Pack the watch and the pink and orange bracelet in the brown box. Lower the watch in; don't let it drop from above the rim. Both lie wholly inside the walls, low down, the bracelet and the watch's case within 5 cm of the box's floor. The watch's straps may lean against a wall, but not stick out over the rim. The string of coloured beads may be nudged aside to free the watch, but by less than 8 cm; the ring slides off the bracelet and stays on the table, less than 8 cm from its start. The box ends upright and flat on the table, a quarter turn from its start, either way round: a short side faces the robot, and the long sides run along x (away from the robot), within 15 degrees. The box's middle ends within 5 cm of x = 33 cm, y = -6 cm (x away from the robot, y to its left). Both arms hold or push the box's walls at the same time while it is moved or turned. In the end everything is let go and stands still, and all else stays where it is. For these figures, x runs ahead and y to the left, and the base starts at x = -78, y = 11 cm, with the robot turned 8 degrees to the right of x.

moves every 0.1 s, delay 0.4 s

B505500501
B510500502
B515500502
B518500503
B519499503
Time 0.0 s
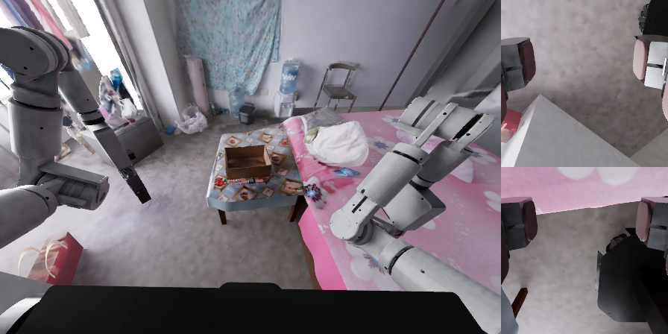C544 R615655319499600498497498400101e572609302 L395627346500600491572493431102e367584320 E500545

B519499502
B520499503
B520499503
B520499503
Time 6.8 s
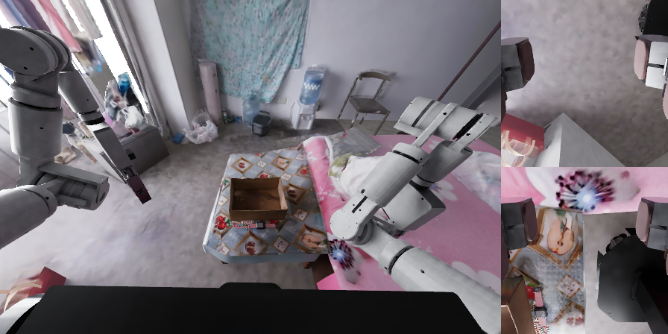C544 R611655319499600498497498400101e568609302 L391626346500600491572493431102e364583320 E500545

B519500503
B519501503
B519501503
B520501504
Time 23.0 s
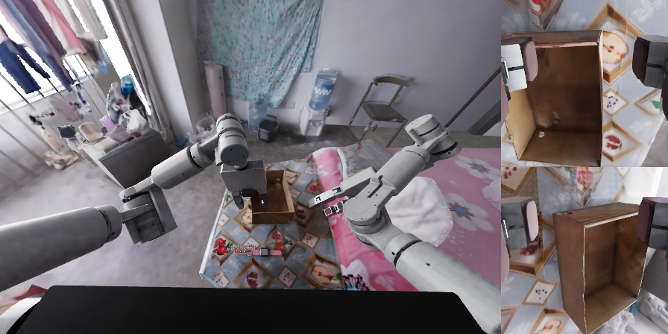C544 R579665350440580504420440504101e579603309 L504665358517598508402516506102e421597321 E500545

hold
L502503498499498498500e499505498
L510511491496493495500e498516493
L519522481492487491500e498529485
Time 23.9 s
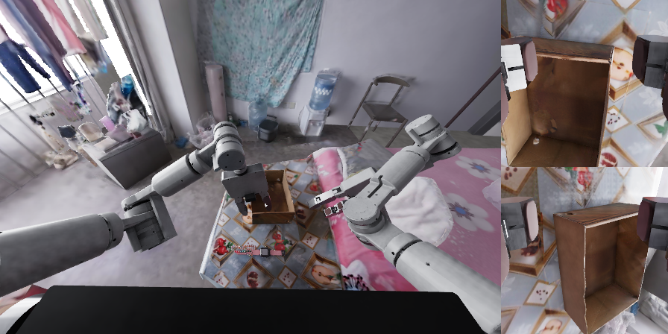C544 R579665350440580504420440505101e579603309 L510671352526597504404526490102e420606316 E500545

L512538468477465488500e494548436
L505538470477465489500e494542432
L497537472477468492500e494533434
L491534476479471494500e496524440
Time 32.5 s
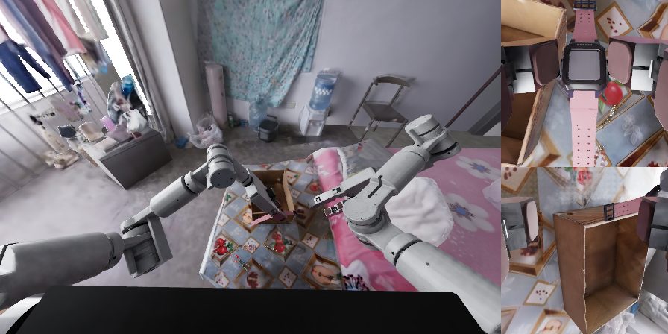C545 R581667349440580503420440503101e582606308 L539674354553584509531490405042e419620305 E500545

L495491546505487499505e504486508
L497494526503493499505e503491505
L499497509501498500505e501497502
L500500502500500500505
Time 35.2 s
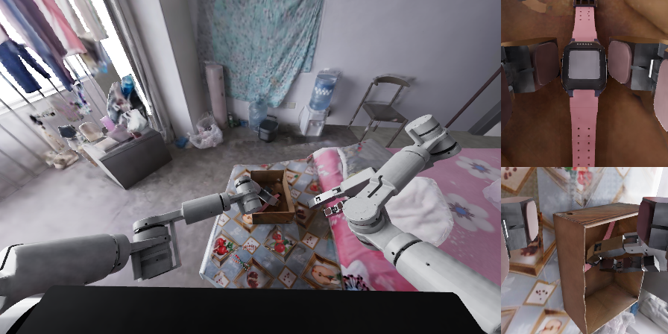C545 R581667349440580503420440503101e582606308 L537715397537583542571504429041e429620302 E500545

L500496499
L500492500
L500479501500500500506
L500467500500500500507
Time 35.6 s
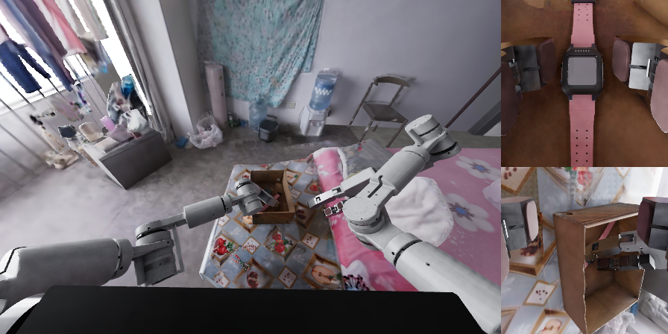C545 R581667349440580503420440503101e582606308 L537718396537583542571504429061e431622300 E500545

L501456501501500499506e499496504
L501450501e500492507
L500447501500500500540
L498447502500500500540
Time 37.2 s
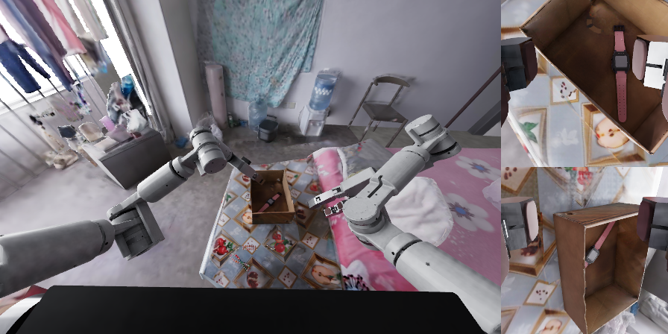C545 R581667349440580503420440503101e582606308 L505662397536583541571504429102e408614312 E500545

L474483503
L493495503
hold
hold
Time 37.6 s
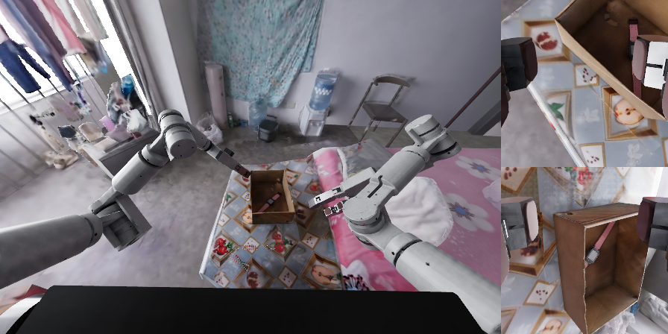C545 R581667349440580503420440503101e582606308 L486650398537583541571504429102e397610315 E500545

hold
R496504498497502502500e500500500
R487512493491508506500e498502498
R475522486485514511500e496504496
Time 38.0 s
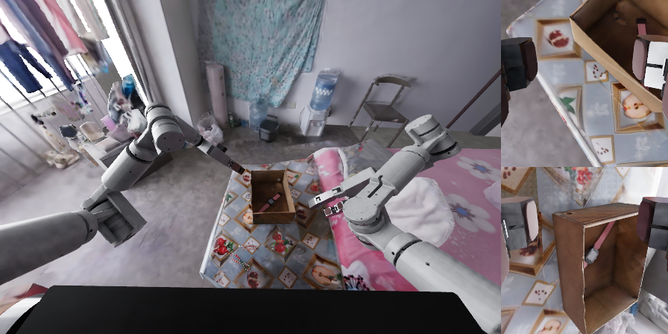C545 R581667349440580503420440503101e581606308 L481646400536583542571504430102e393608316 E500545

R463530480479517516500e495505494
R454532475474518518500e495506494
R451529472473517517500e494507493
R452524472475514515500e494507493
R460518476479511512500e496506494
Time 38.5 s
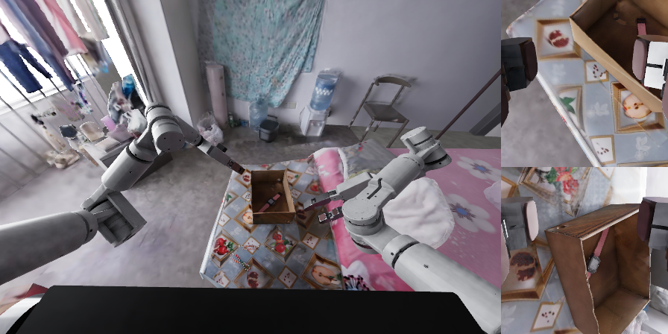C545 R574674345431572501430433526101e580606307 L481646400536583542571504430102e393608316 E500545

R474509485487506507500e497503497
R490503494495502503500e499501499
R498500499
hold
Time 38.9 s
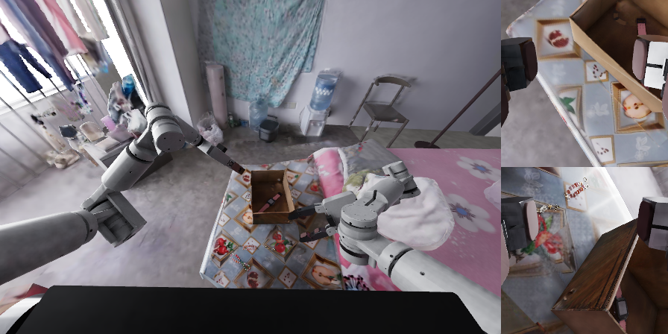C545 R554686334415552495458437565101e578609305 L481646400536583542571504430102e393608316 E500545

hold
hold
R499502500e500500500
R497507501496503501500e501499501
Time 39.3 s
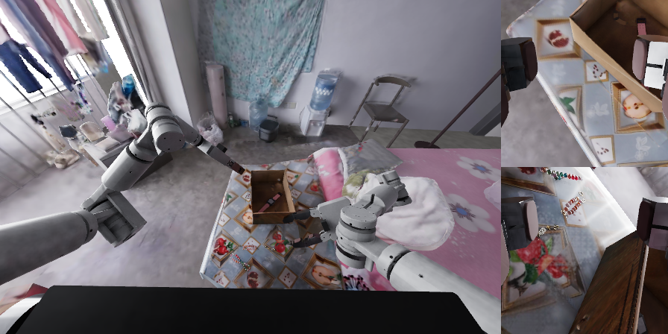C545 R549687331412548494463441572101e578610304 L481646400536583542571504430102e393608316 E500545

R494513502492507502500e503498503
R490519502490509502500e504496504
R485523501487510503500e505496505
R479524499485510504500e507496505
R473525497484510504500e507496505
R466525495483510505500e507496505
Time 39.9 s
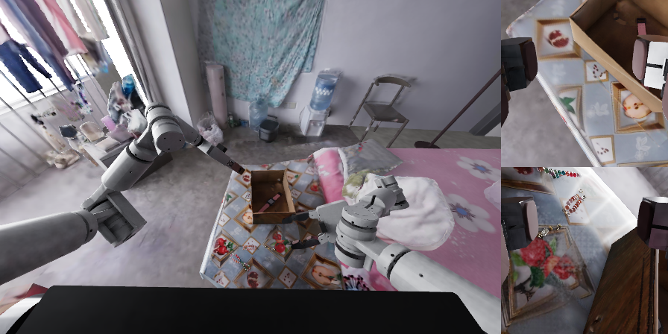C545 R548692332411546497469447579101e579609305 L481646400536583542571504430102e393608316 E500545

R461522493483509506500e508497505
R458518494485508506500e507498505
R456514494486506505500e505498504
R456509494487505505500e504498504
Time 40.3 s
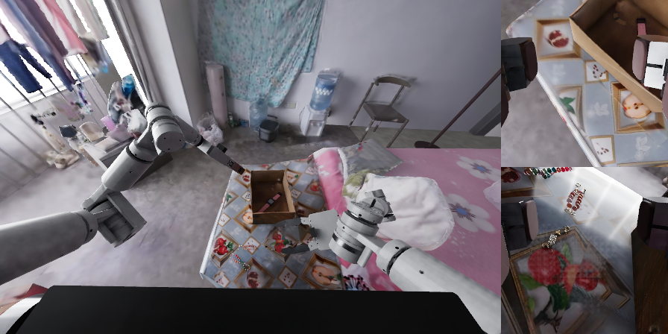C545 R538704331409541500485467593101e581608307 L481646400536583542571504430102e393608316 E500545

R460505496490504505500e504499503
R465502497492503504500e503499502
R473500499495502503500e502499502
R484498500497501502500e501499501
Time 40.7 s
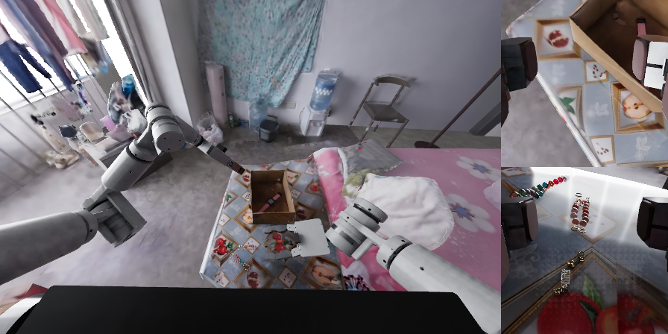C545 R520713328406534502498489599101e584607309 L481646400536583542571504430102e393608316 E500545

R495499500e500499501
hold
hold
hold
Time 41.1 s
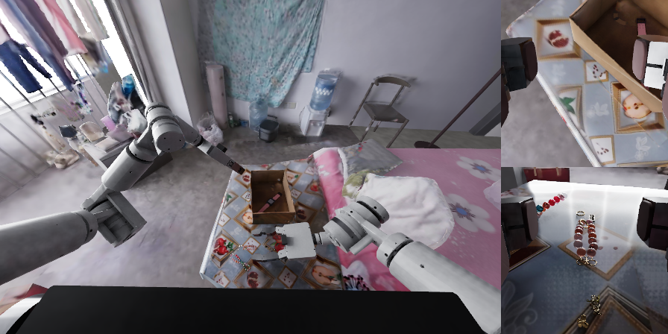C545 R507714326404530502502500600101e586607309 L481646400536583542571504430102e393608316 E500545

hold
R499501500500500500460
R499502500500500500460
R499502500
R499502500
R499502500
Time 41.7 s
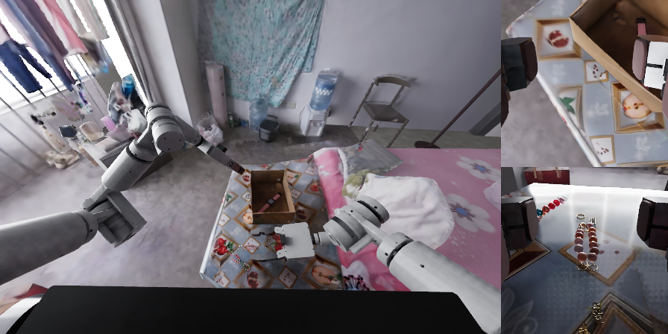C545 R506714326404529502502501600083e586606310 L481646400536583542571504430102e393608316 E500545

R500503500
R499503500
R499502500
R499502500
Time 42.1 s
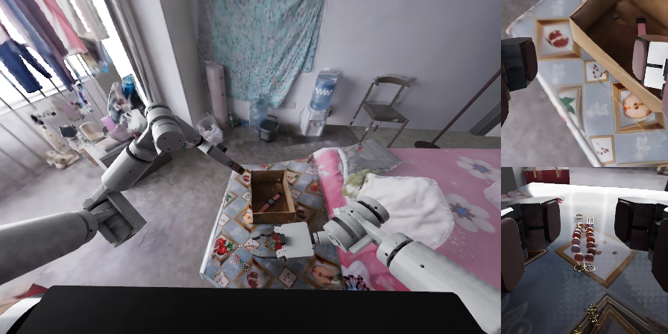C545 R506714327404529502502500600061e586607309 L481646400536583542571504430102e393608316 E500545

R499503500
R499503500
R500502500
R500502500
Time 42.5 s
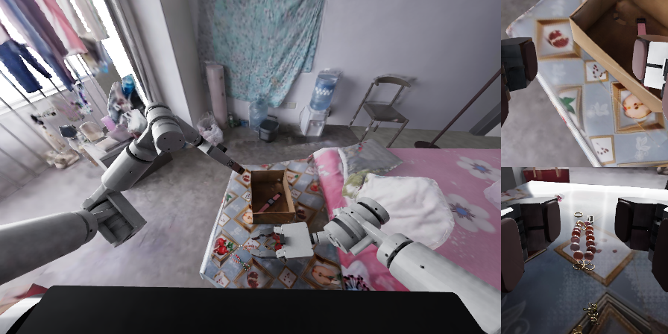C545 R505715327404529502502500600061e586608309 L481646400536583542571504430102e393608316 E500545

R499503500
R499503500
R499502500
hold
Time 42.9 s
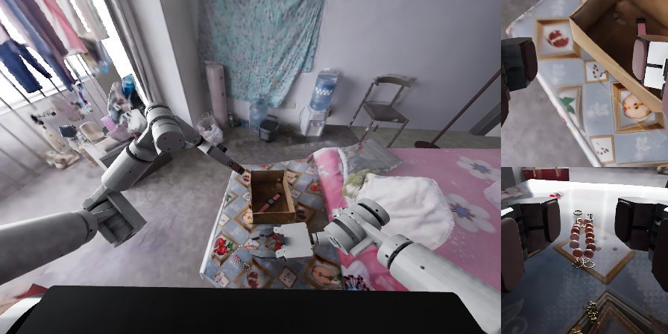C545 R505716327404529502502500600061e587608309 L481646400536583542571504430102e393608316 E500545

R499502500
R499503500
R500503499
R499502500
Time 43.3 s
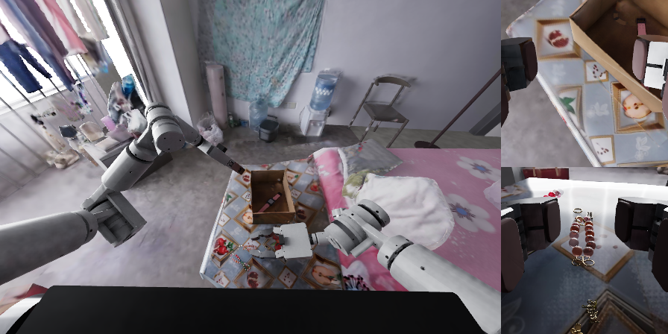C545 R505717327404529502502500600061e587609308 L481646400536583542571504430102e393608316 E500545

R499502500
R499502500
R499503500
R499503500
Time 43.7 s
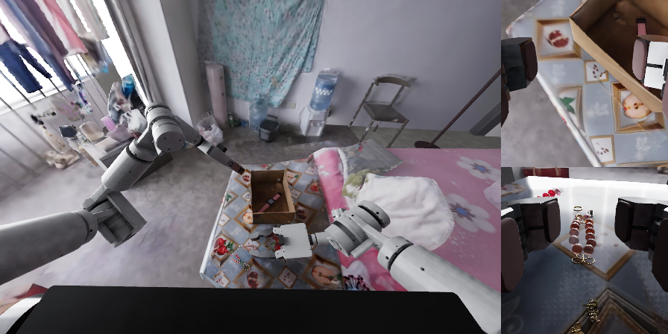C545 R505718327404529502502500600061e587610308 L481646400536583542571504430102e393608316 E500545

R500503499
R500502500
R500502500
R500503500
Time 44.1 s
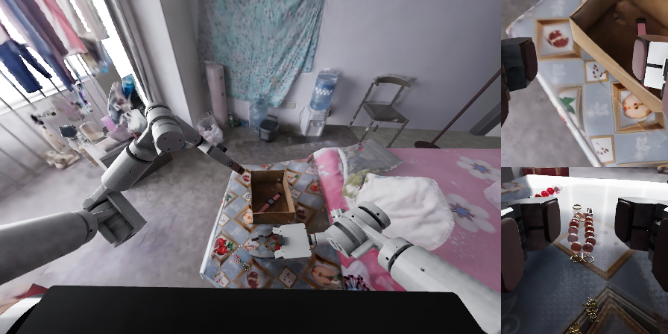C545 R504719328404529502502500600061e588611307 L481646400536583542571504430102e393608316 E500545

R500503500
hold
R500501500
R500502500
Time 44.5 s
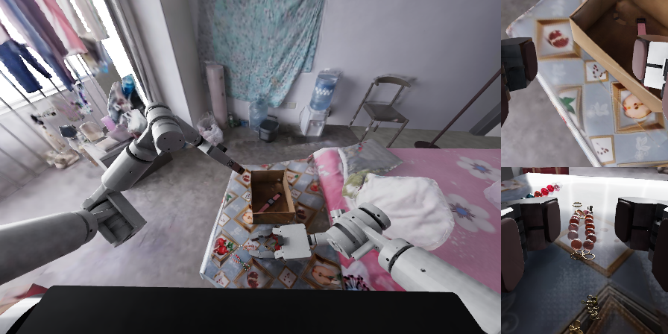C545 R504720328404529502502500600061e588612307 L481646400536583542571504430102e393608316 E500545

R500502499
R500500500
hold
hold
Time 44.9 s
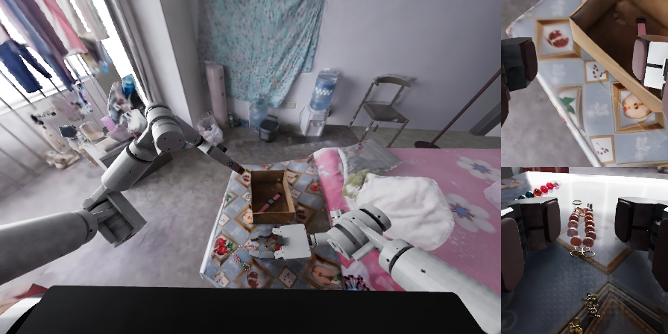C545 R504720328404529502502501600061e589612307 L481646400536583542571504430102e393608316 E500545

hold
R500501500500500500483
R500501500500500500483
R500501500500500500490
R500501500500500500489
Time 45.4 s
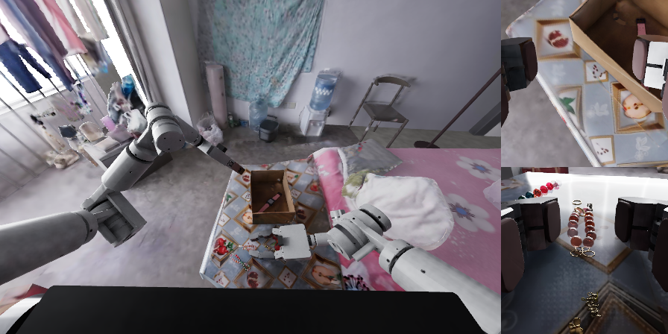C545 R504720328404529502502501600061e589613306 L481646400536583542571504430102e393608316 E500545

R500500500500500500496
R500500500500500500493
hold
hold
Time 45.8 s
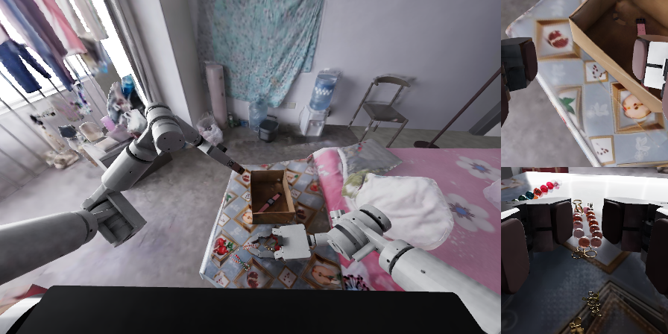C545 R504720327404529502502501600033e589613306 L481646400536583542571504430102e393608316 E500545

hold
hold
hold
hold
